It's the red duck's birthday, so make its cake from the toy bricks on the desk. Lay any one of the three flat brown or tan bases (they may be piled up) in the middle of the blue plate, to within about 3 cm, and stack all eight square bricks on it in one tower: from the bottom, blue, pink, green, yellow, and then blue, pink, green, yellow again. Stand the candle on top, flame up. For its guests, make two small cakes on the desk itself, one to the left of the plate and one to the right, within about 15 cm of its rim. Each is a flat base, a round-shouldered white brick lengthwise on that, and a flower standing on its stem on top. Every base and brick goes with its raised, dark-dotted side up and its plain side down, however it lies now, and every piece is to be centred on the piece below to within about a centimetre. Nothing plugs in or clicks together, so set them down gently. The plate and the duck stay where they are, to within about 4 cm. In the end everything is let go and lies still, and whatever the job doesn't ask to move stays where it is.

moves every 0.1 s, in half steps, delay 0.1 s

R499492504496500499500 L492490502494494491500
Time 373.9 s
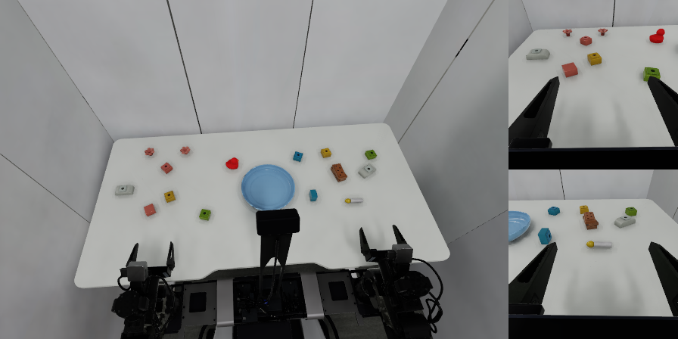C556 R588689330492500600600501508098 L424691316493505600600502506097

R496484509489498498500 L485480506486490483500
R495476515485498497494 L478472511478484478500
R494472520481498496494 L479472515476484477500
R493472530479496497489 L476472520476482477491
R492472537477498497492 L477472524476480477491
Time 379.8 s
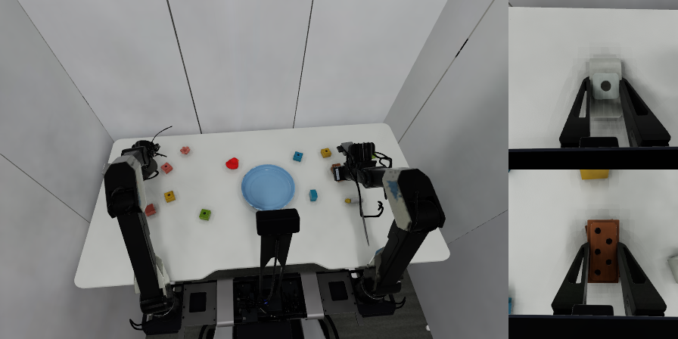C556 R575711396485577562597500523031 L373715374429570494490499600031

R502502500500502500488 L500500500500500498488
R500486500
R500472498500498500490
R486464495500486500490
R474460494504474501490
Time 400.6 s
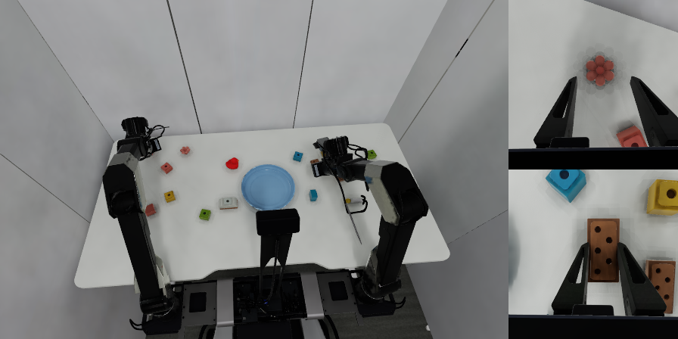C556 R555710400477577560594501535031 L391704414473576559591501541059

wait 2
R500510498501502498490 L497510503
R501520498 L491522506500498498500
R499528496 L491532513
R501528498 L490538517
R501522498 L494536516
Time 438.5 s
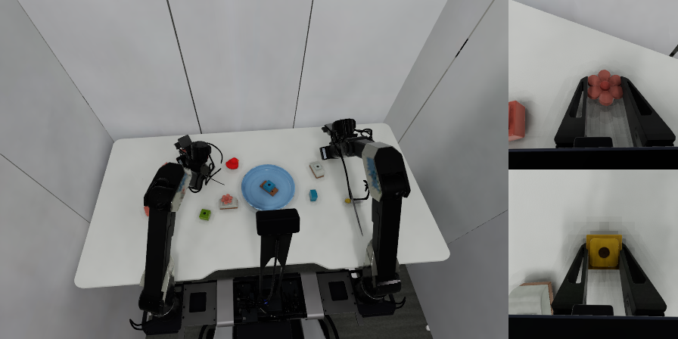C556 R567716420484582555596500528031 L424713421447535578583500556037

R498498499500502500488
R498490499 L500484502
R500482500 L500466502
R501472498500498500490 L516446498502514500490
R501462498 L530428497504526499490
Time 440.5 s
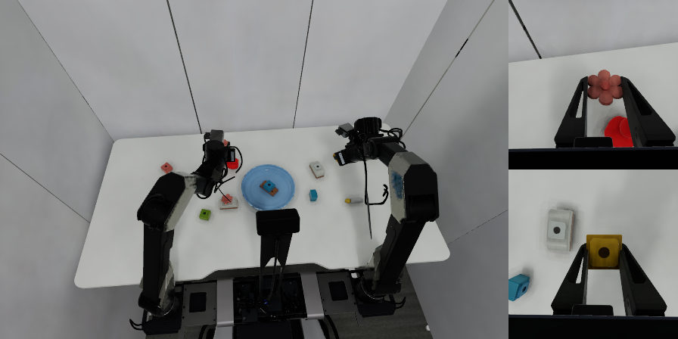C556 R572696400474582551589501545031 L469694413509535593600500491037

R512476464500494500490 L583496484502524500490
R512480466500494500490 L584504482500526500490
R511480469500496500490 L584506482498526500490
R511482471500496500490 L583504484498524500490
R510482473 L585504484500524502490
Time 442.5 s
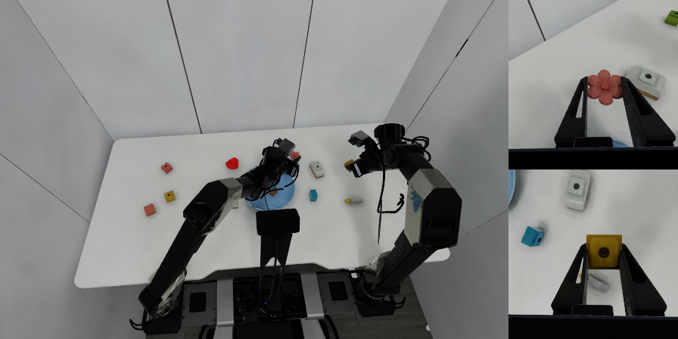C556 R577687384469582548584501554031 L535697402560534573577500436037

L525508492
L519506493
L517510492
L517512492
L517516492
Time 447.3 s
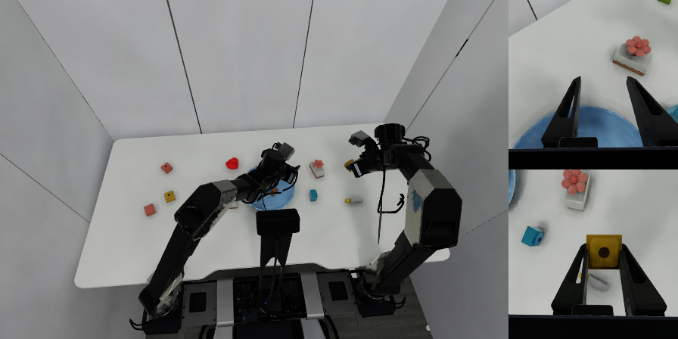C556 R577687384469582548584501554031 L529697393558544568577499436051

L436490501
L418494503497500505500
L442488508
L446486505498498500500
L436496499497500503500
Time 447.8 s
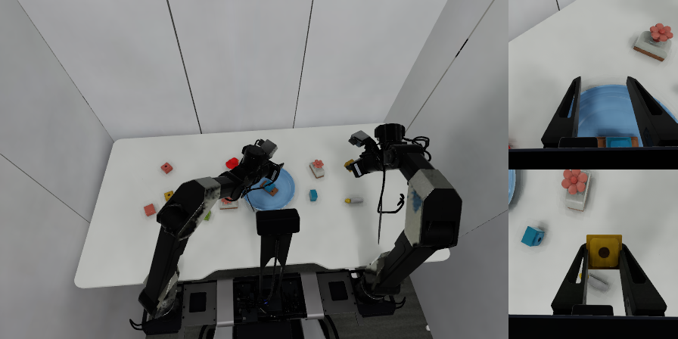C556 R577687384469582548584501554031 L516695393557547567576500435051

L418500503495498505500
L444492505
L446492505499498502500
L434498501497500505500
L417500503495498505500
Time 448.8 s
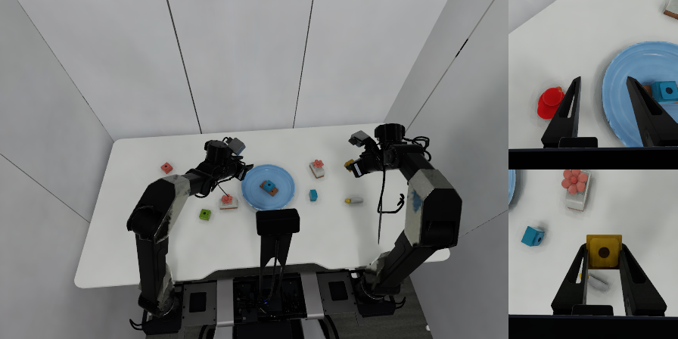C556 R577687384469582548584501554031 L488696393556555563575499434051

L447498502
L436502501497500503500
L417502503495498505500
L444498505
L446498505
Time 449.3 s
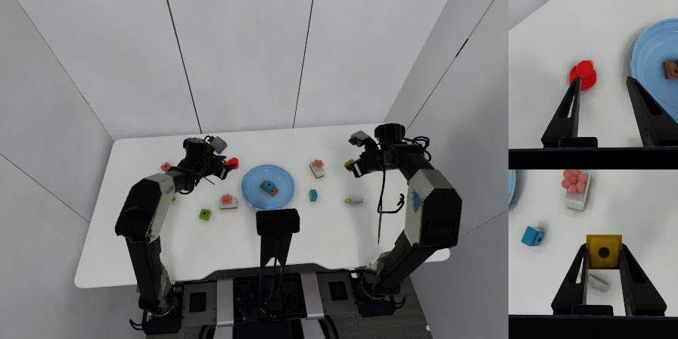C556 R577687384469582548584501554031 L473697394553558561576500435051

L436502501499500502500
L417504503495496505500
L445500503
L448498504499498502505
L437500503499502502505
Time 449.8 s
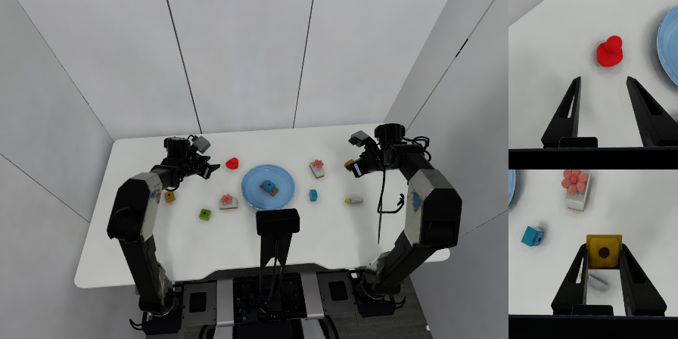C556 R577687384469582548584501554031 L460698394552561560576499434052

L417504507497496503500
L444502507
L448504504497498503500
L437506503
L417508505495498503500
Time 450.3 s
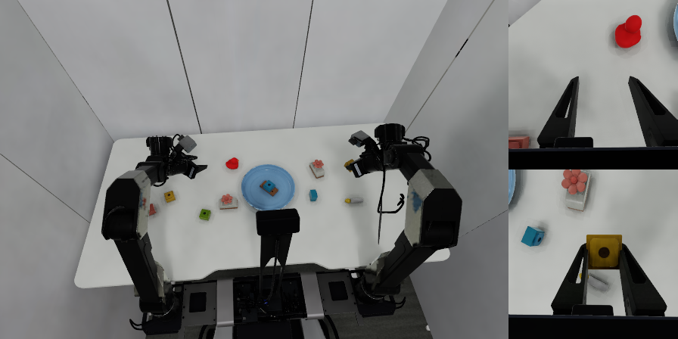C556 R577687384469582548584501554031 L446698394552563558575500433055

L444508505497496503500
L448508506497496503500
L437510503
L417510505495498503500
L444510505495496503500
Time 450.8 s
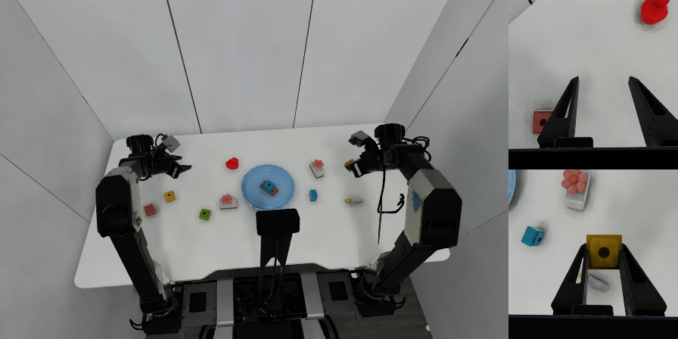C556 R577687384469582548584501554031 L431699394550566556575501433055

L448510506
L441512502497500503500
L429514503495498503500
L452510505
L464510504
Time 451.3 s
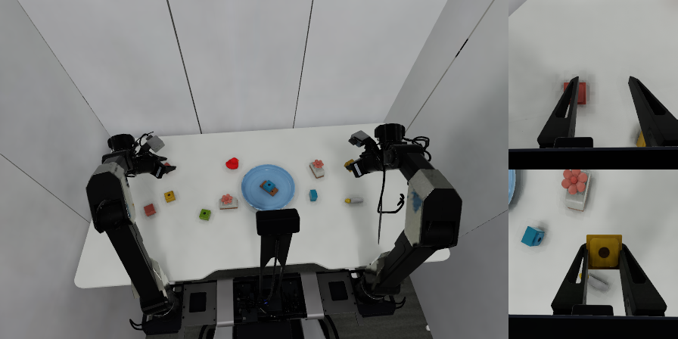C556 R577687384469582548584501554031 L418702395547569554575500434055

L466510502498500500500
L464510503
L468510504
L476508502498500500500
L484506500
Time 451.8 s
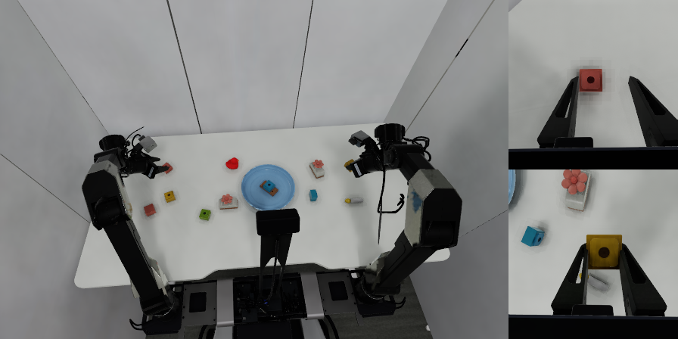C556 R577687384469582548584501554031 L411703395547570553575500434055

L486506501
L486508501
L484510500
L484510500
L485508499
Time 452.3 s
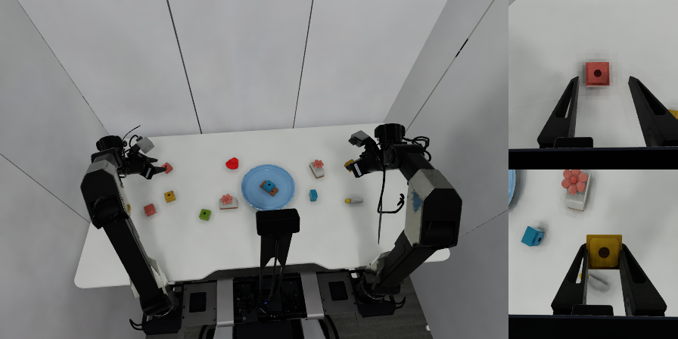C556 R577687384469582548584501554031 L408705395547571553575500434055

L490504500
L494502499
L496500501
L496500501
L496500501
L496500499
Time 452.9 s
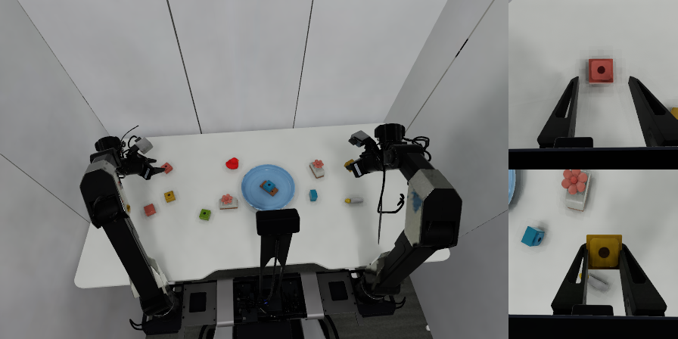C556 R577687384469582548584501554031 L407706395547571553575500434055

hold
hold
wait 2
L503512503
L508524508
L515534513
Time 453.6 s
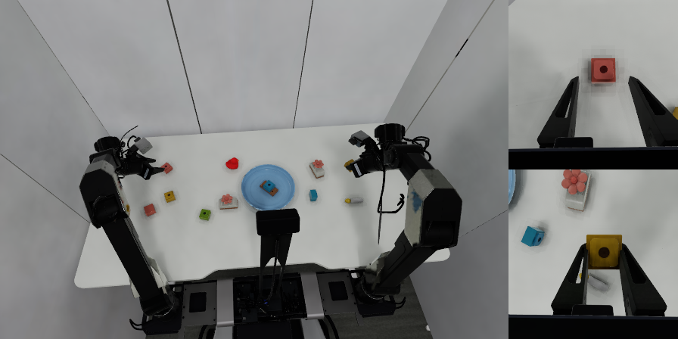C556 R577687384469582548584501554031 L406706396547570554575501434055

L520538514
L522536513
L519532512
L515526511
L514522509
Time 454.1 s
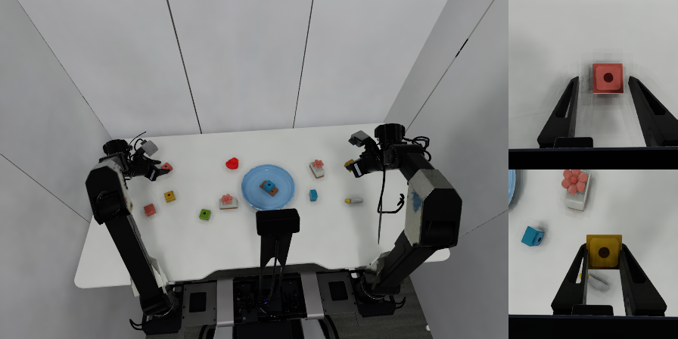C556 R577687384469582548584501554031 L409714399547570554575501434055

L510512506498500500463
L508506500498500500463
L506502501500500500476
L506500501500500500488
L506500501500500500488
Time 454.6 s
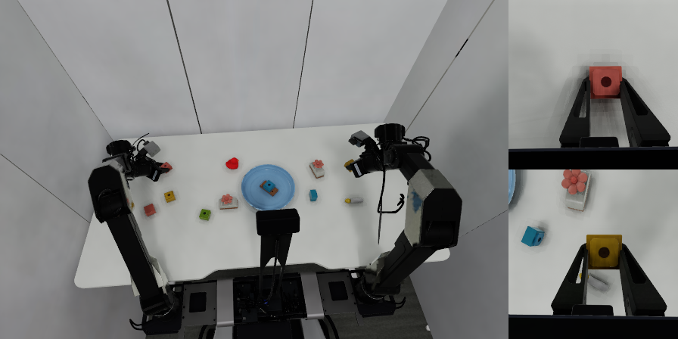C556 R577687384469582548584501554031 L409716400546570554576500435031

L506502501500500500488
L506486499
L506468499
L529462493
L551456490
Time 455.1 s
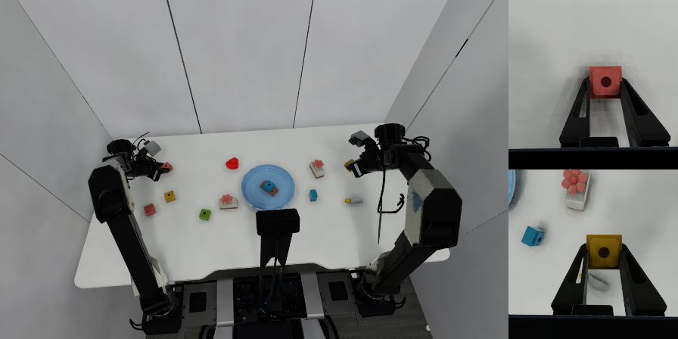C556 R577687384469582548584501554031 L411714399547571553576499435031

L572464481
L573470480
L569476479
L570478481
L571480479
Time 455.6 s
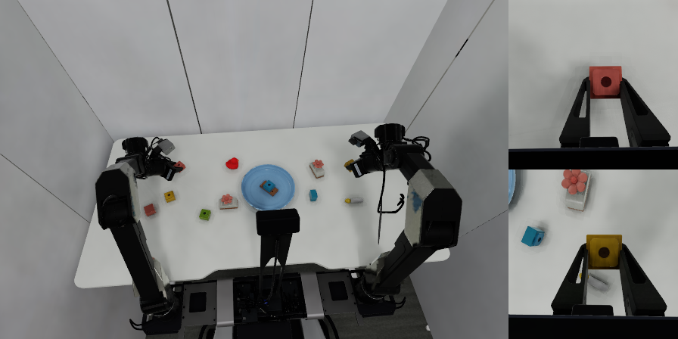C556 R577687384469582548584501554031 L426708395546571553576499435031

L575480478502500501490
L575482478
L577482480
L575482478
L575484478
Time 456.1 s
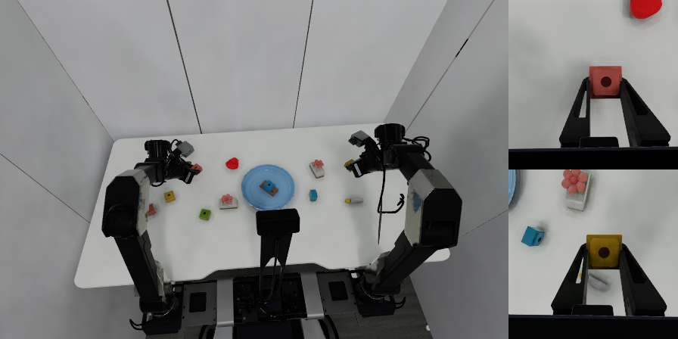C556 R577687384469582548584501554031 L444705390545572553577499436031

L575484478
L577486478
L577486478
L577488478
L575488478
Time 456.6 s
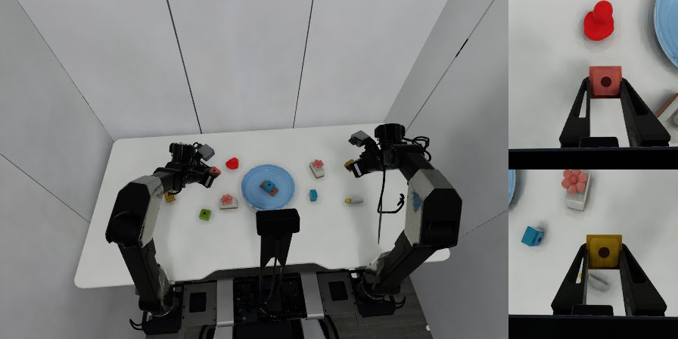C556 R577687384469582548584501554031 L462703385545572554577500436031

L575490478
L577490478
L577490478
L577490480
L574490482
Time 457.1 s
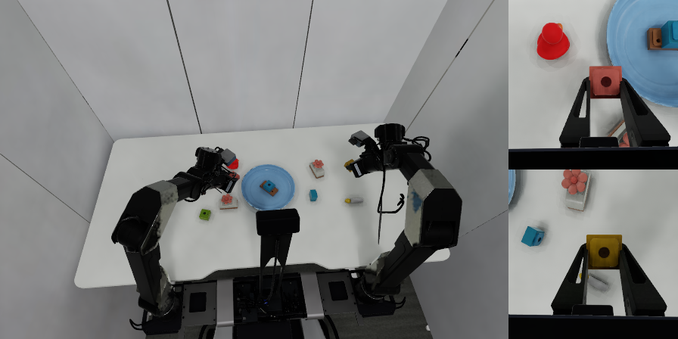C556 R577687384469582548584501554031 L478702380545572553577500436031

L564492485
L543498490502500500490
L533500492
L533498492
L533496492
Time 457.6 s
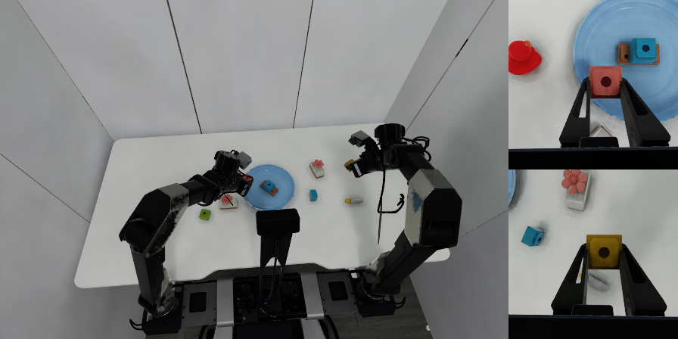C556 R577687384469582548584501554031 L491701377544571554577500436031

L528498495
L520498497
L516500498
L512504497
L512508497
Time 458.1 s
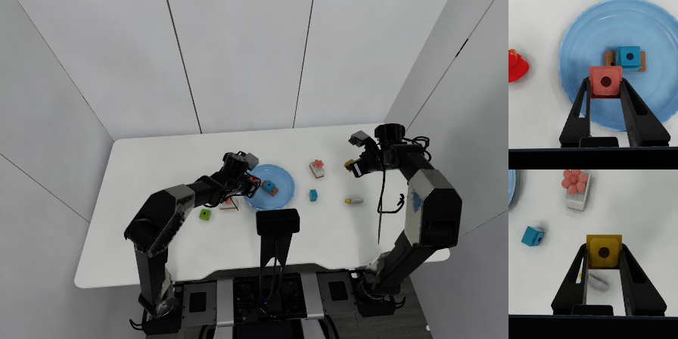C556 R577687384469582548584501554031 L496701375545571555577501436031

L512510497
L510510498
L506506499
hold
hold
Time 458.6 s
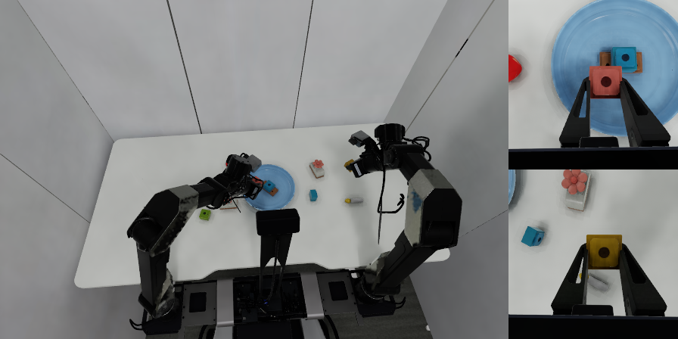C556 R577687384469582548584501554031 L498702375545571555577501436031

hold
L517502504
L532502507
L545508508
L549510507
L542518504498502499490
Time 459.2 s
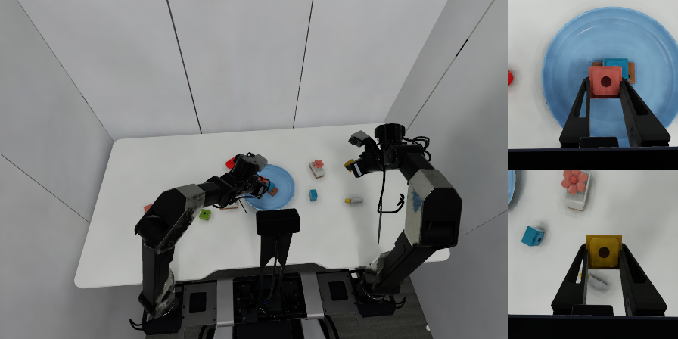C556 R577687384469582548584501554031 L504702376545570555577500437031

L534522504
L517522504
L509520502
L502512501
L500506500
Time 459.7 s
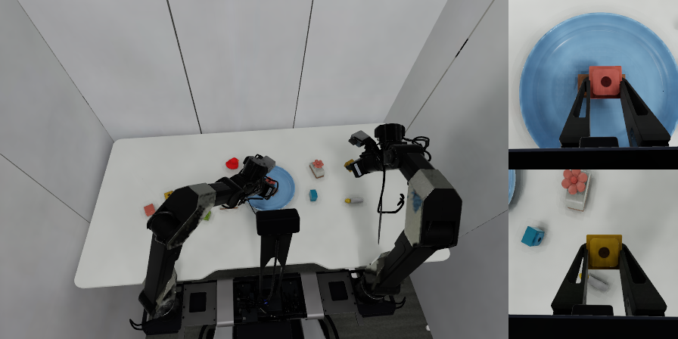C556 R577687384469582548584501554031 L510706377546570554577499436031

L500502500500500500516
L500500500500500500516
L500500500500500500511
hold
hold
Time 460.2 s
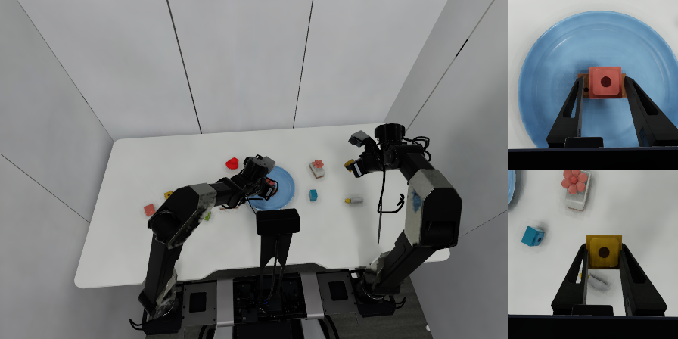C556 R577687384469582548584501554031 L510707377546570554577499436045

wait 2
L494486493
L489472486
L481450480500496500500
L474434477502492500500
L459440473501488498500
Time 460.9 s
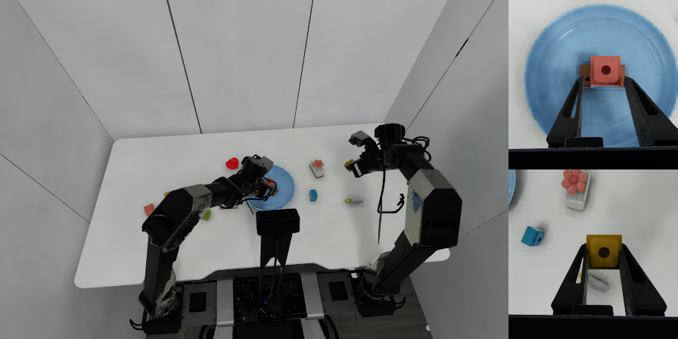C556 R577687384469582548584501554031 L506703374543572554578500438045

L445452468500484498500
L443466468498484500500
L439478467498484500506
L434486466498484500506
L430492465498484500500
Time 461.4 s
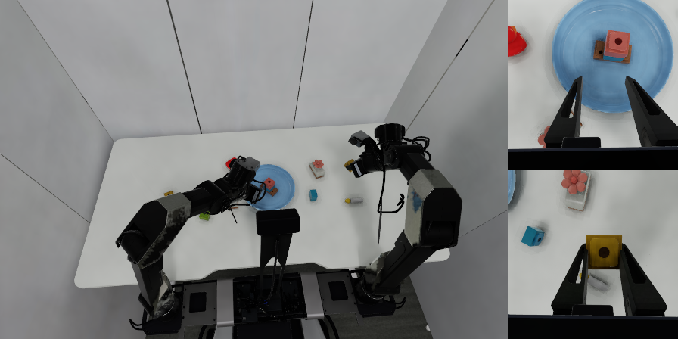C556 R577687384469582548584501554031 L495695366536573558585499448049

L429494468500484500500
L427498468500484500500
L429500470500484500500
L429504470500482500505
L429506468498482500505
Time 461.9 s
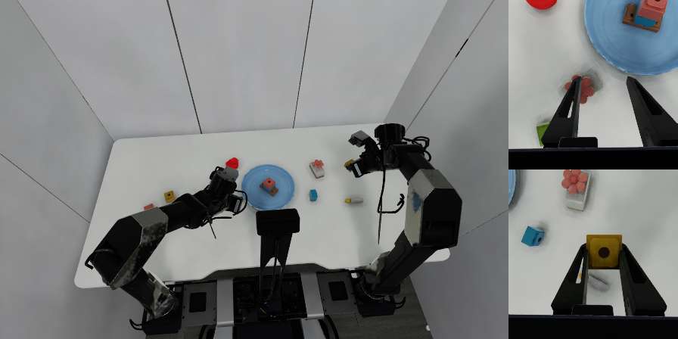C556 R577687384469582548584501554031 L478697358527575561592499460052

L431508469498484500500
L431512469500484500500
L433516471500484500500
L441512475500486500500
L464504486500492500500
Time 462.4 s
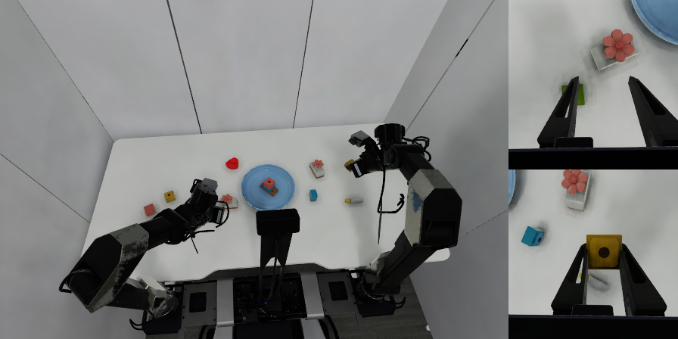C556 R577687384469582548584501554031 L463701350519576562596500472055

L471506490500492500500
L473510490500492500500
L471512489500492500500
L475508491500494498500
L480506494
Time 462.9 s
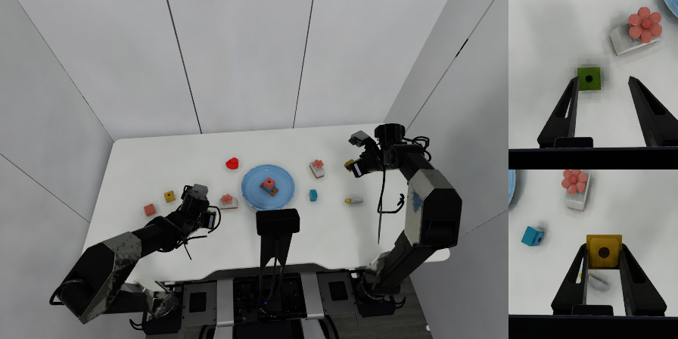C556 R577687384469582548584501554031 L456703347515577562597500477055

L485506497502496500500
L487508497
L489512496
L489512496
L491508498
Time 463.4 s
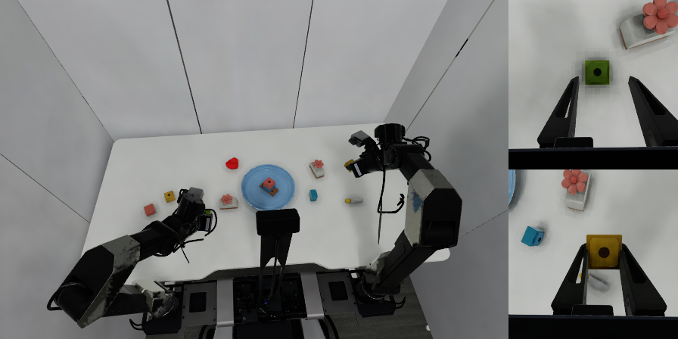C556 R577687384469582548584501554031 L454706346514577563598500479055

L494502499
L496498501
L496498501
hold
hold
hold
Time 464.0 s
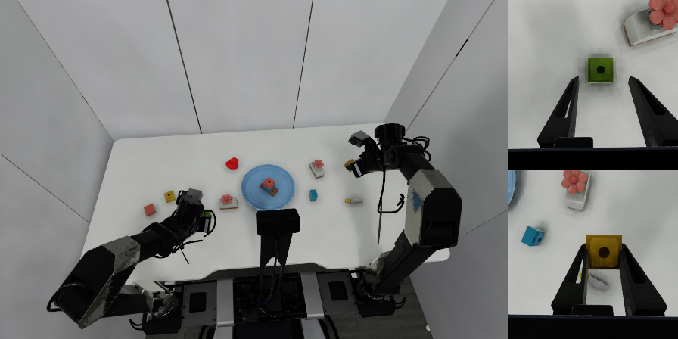C556 R577687384469582548584501554031 L453707346513577563598500479055

hold
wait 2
L501510504
L500522510
L501532514
L501540514
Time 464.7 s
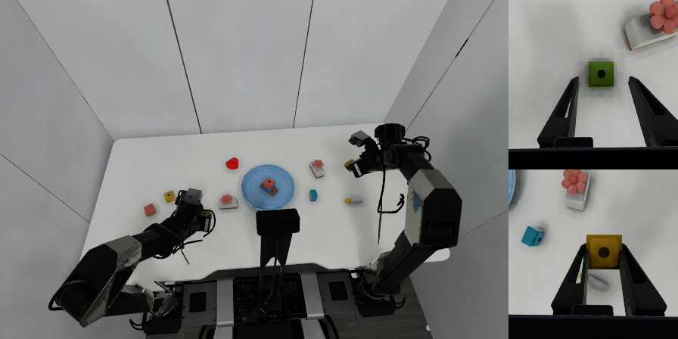C556 R577687384469582548584501554031 L453708347514575564598499479055

L501538514
L501534512
L500528510
L501522506
L500514502496502501463
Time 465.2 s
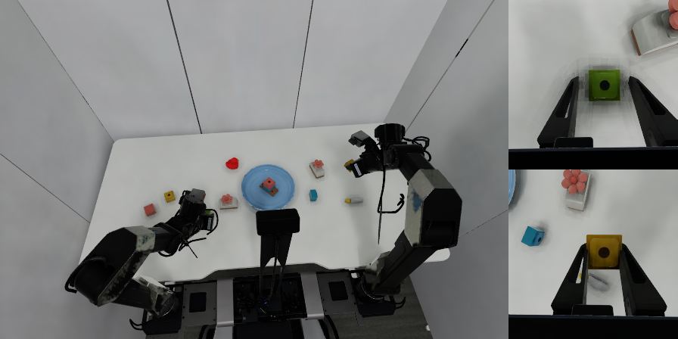C556 R577687384469582548584501554031 L454715351514575564598499479055

L500508500496502501463
L498504500498500500476
L500504500498500500488
L500504500499500502488
L500502500500500502488
L500488498
L500470500
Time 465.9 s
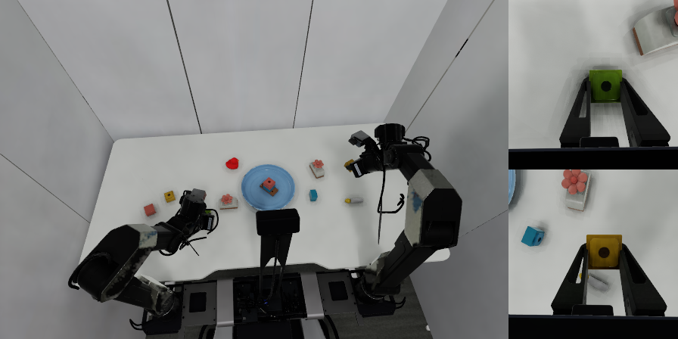C556 R577687384469582548584501554031 L453716351514576563598499479031

L502446501500502500490
L510424508503506497490
L525406517505512497490
L534398523505516497490
L558408536505522497490
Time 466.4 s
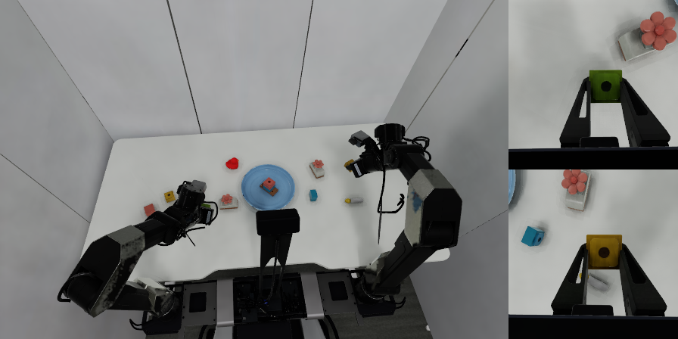C556 R577687384469582548584501554031 L456702352517578560596500473031

L576422542504526499490
L582456542502526500490
L577482539500524500490
L569494533498522500490
L570502535498520500490
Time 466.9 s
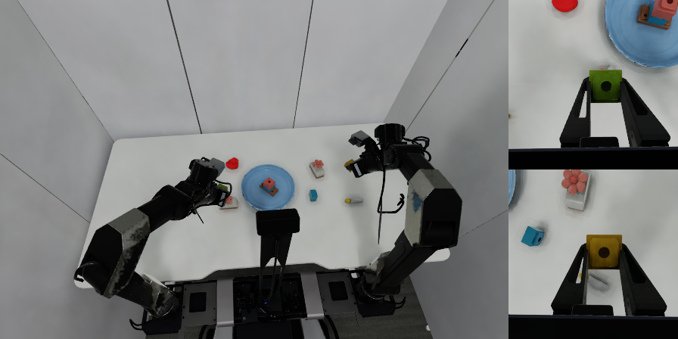C556 R577687384469582548584501554031 L472689361530576557589500454031

L572506536500518500490
L572514534498518500490
L569518533498518500490
L565520530500516500490
L557520525500514500490
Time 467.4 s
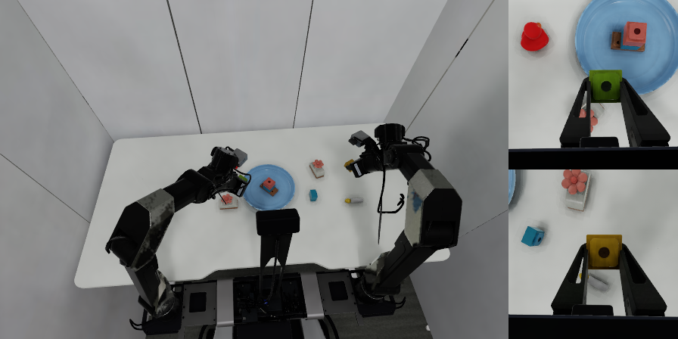C556 R577687384469582548584501554031 L487690370538576552581499441031

L539514515500508500490
L532510513
L532510513500504500490
L532508513
L525510510
